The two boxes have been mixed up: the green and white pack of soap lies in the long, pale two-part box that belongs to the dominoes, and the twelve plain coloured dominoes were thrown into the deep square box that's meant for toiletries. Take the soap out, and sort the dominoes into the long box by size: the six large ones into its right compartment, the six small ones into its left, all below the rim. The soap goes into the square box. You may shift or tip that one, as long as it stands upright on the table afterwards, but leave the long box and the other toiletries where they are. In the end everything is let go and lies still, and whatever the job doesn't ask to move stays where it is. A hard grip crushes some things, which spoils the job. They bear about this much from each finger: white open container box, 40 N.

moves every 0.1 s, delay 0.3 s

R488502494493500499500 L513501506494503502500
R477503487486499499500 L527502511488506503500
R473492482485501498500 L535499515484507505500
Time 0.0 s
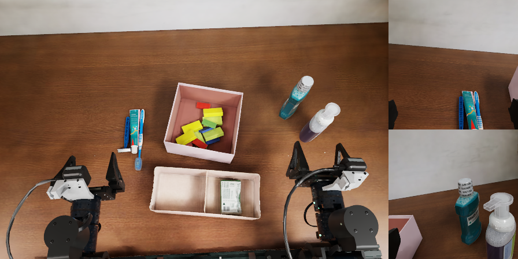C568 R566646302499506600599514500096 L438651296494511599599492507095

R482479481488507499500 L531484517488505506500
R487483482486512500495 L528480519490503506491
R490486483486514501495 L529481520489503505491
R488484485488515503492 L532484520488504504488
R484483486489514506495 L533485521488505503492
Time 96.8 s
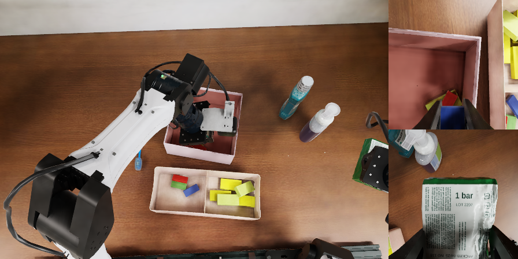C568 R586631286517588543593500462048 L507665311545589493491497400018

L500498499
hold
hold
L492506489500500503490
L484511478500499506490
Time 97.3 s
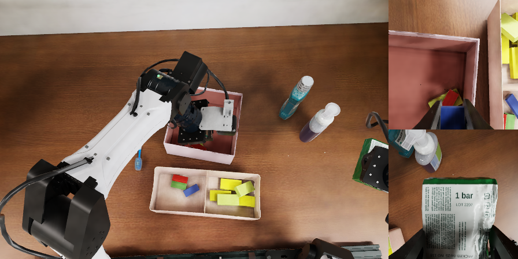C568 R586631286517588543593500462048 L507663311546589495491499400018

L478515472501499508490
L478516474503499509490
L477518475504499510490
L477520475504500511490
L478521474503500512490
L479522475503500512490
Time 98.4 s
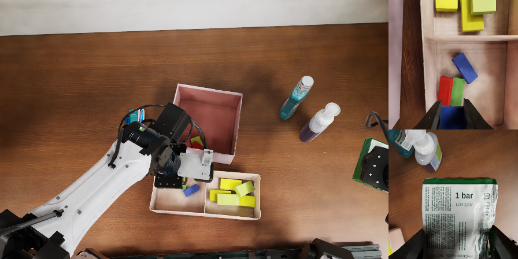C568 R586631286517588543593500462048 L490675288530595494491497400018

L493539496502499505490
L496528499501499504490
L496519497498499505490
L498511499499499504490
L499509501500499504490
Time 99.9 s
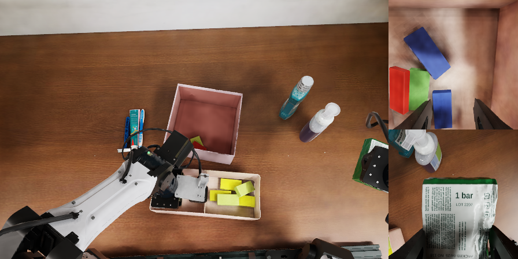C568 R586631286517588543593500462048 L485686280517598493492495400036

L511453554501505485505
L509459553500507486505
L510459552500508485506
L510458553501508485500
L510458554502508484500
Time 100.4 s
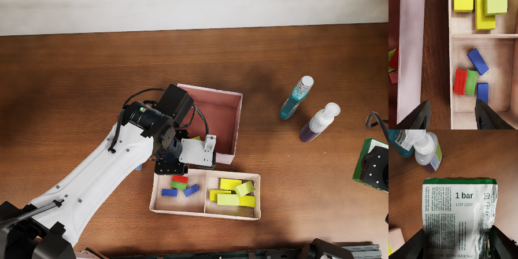C568 R586631286517588543593500462048 L490666297527596495491497400039

L509458554502508484500
L508470536502506487500
L506482519503505490500
L505489504501504494500
L503490503501503495500
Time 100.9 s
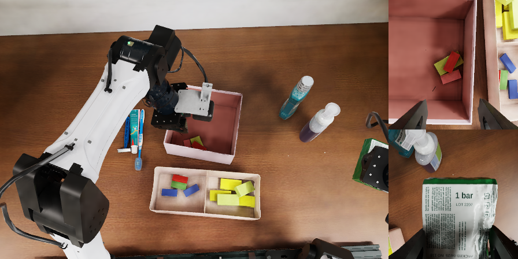C568 R586631286517588543593500462048 L492654316537592490486495401043

L503491504501502495500
L502492503501501496500
L501493503501501497500
L500496502
L499498502
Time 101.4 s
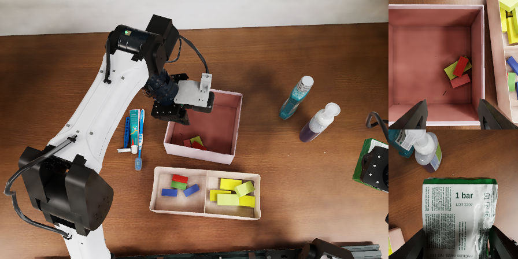C568 R586631286517588543593500462048 L494651320542590490481498402043

hold
hold
hold
hold
L496506500498493505500
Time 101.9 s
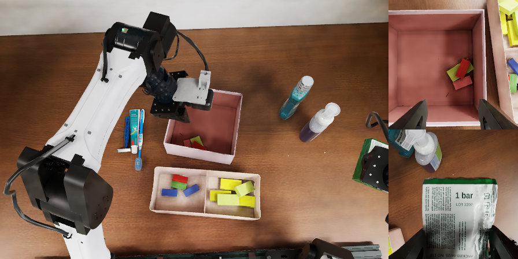C568 R586631286517588543593500462048 L494649321544589491481499402044

L492512500496487509500
L490519499494481514505
L491525497493478517505
L492527496493477518500
L496528494493477519500
L497529494493476519500
L497531494493476519500
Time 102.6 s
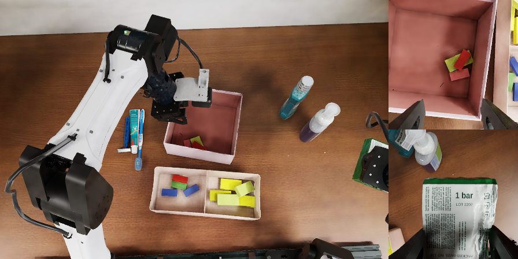C568 R586631286517588543593500462048 L491653322536593492498493400048

L497532494492475520500
L498532494493476520500
L499530494493476520505
L500527495495476520505
L501523496496476520500
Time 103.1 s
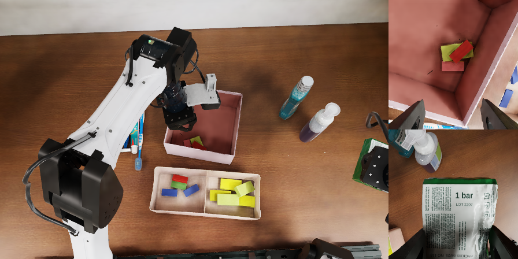C568 R586631286517588543593500462048 L492662320520598491526486404048

L502520498497476520500
L503519498498476519500
L504520498498476519500
L504520498498476520500
L505519498498477520500
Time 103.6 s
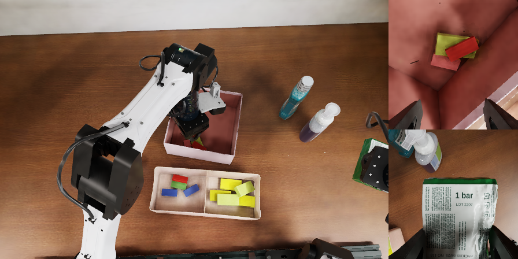C568 R586631286517588543593500462048 L493672318503599483551484415052

L507521497499479518500
L508521497501482516500
L506516497502487512500
L504513498503492509500
L503511499503496506500
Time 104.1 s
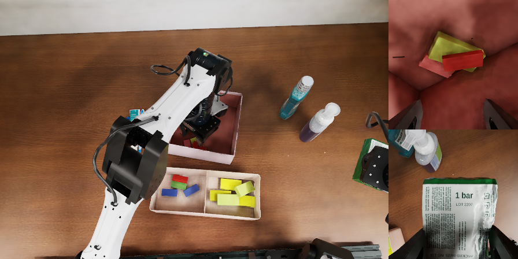C568 R586631286517588543593500462048 L496681316487595472576492436052

L502512500503499505500
L502513499503500504500
L502514498502501504500
L500515495501501505500
L500516494501501505500
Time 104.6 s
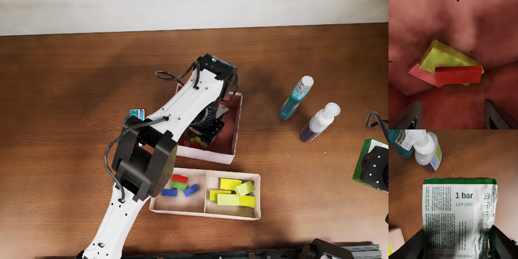C568 R586631286517588543593500462048 L498685315484594470582496444052

L499516494500501506500
L498513494500501506500
L498510495501501505500
L498508496501501505500
L497507496501501505500
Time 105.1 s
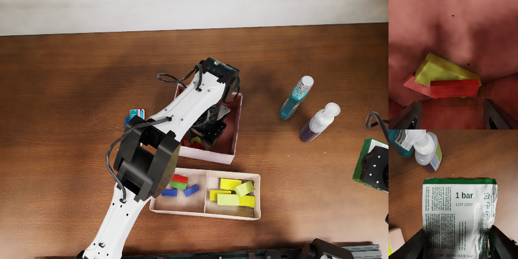C568 R586631286517588543593500462048 L499688315485595471583496444052

L497507496501501505500
L497506496501501504500
L498504498
L498501500
hold
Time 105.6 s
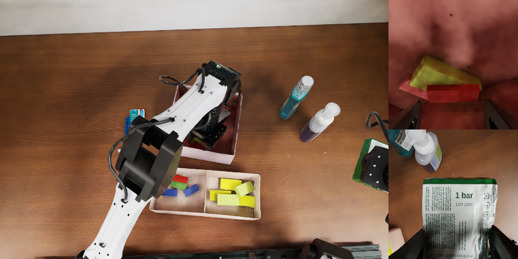C568 R586631286517588543593500462048 L499690314482594471582498443052

hold
hold
hold
L500500500
hold
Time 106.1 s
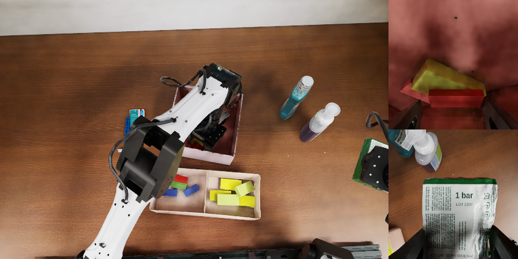C568 R586631286517588543593500462048 L499691314480594473582501443052

hold
L501500500
L501504500
L501507500
L500507499
L500507499
L500505499499500500476
L500504499499500500476
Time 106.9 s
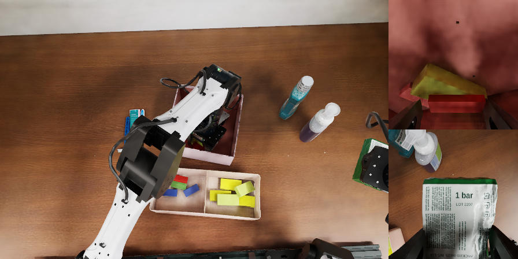C568 R586631286517588543593500462048 L499692314480594473582501443052

L500505500499500500487
L499505500499500500488
L499491502502499499488
L498477504505498498490
L499469506511494496490
L501462510517491493490
L503455513521490491490
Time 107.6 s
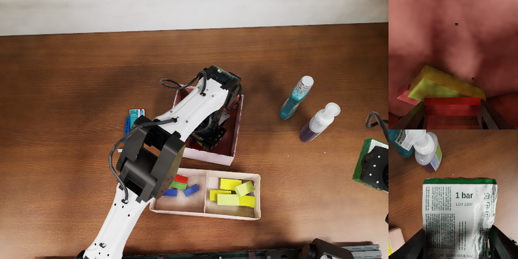C568 R586631286517588543593500462048 L499693314481594473582500443042

L504453513522489491490
L503457512521488491490
L503460511521488492490
L503461510520488492490
L504460510521488492490
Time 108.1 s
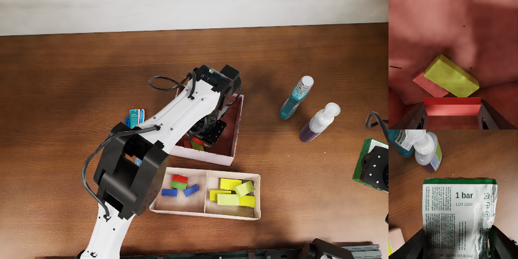C568 R586631286517588543593500462048 L500683317491599491587503451042

L504460510521488492490
L503459510521488492490
L500468507515491495490
L498477504509494497490
L497485502505496499490
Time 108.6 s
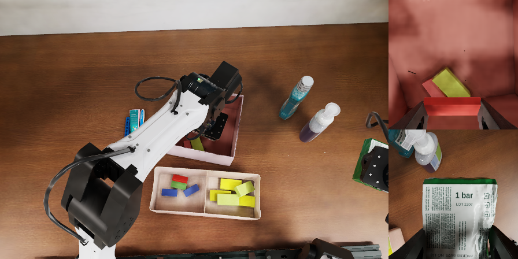C568 R586631286517588543593500462048 L502673321501599515593504463042

L498487502504498499490
L499486502504498499490
L500486502504499498490
L500487502503499498490
L500490501
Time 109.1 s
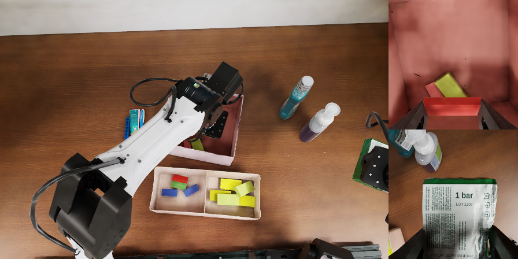C568 R586631286517588543593500462048 L502669322503597525595505471042

L500496501
hold
hold
hold
L494500487499497500490
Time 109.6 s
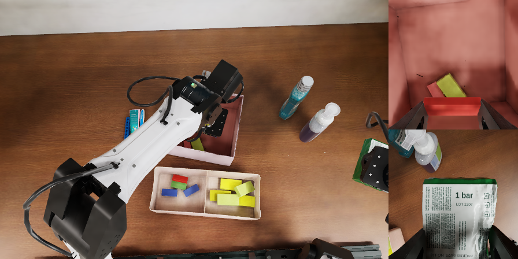C568 R586631286517588543593500462048 L502666323504596528596504472042

L489501474498495500490
L485502464497492499490
L485503463497491499490
L484507463496490499490
L484510463496490499490
L484513463496490499490
L485514464496490498490
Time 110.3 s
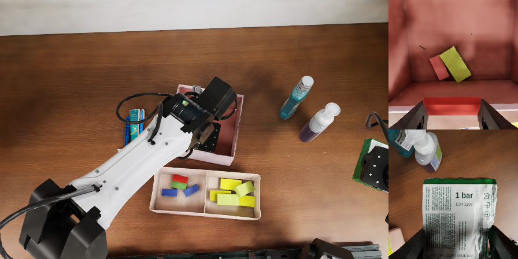C568 R586631286517588543593500462048 L497666311502597525598504478042

L485518465496491499490
L486521465497493499490
L487525466497495499490
L487528468498497500490
L489533474
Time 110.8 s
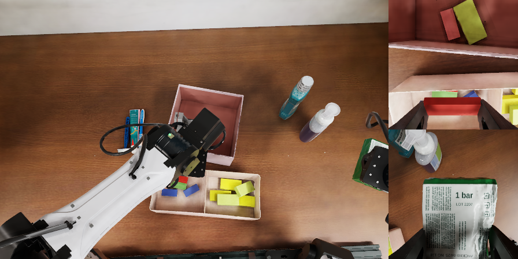C568 R586631286517588543593500462048 L490670296500598521599502489042

L490538479
L493541487498499501490
L494542492497499502490
L495530495497500503490
L493522493495500504490
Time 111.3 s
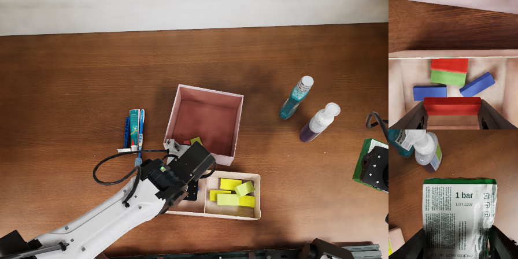C568 R586631286517588543593500462048 L486681286502598522600500492042

L495513495497500503490
L496511497497500503490
L496511496497500503490
L495511496497500503490
L496509496497500503514
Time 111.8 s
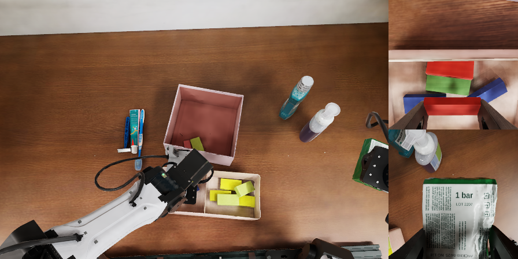C568 R586631286517588543593500462048 L486688285503597522600499493042

L498506498498500502512
L505479502501499501507
L512453505503498500500
L522438525510496497500
L531434545518493494500
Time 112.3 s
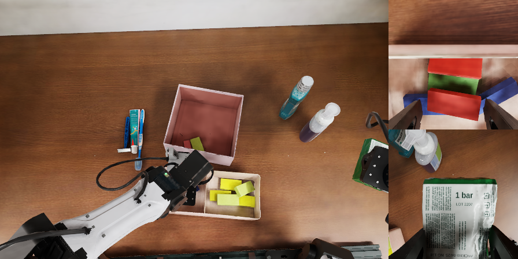C568 R586631286517588543593500462048 L484691283499598519600502493053

L529440554519491496500
L525447555518490498500
L524452557517490500495
L521452557516490501495
L513465541512493500500
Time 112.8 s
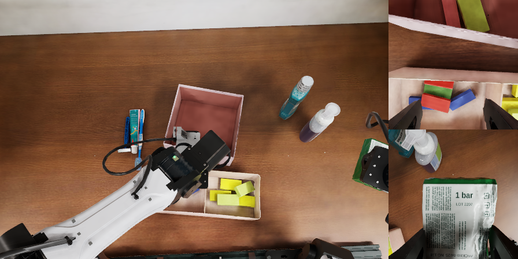C568 R586631286517588543593500462048 L492671295499595531600501499053

L505478523508496500500
L498489510504497501500
L499491508502498500500
L499491507
L500491506
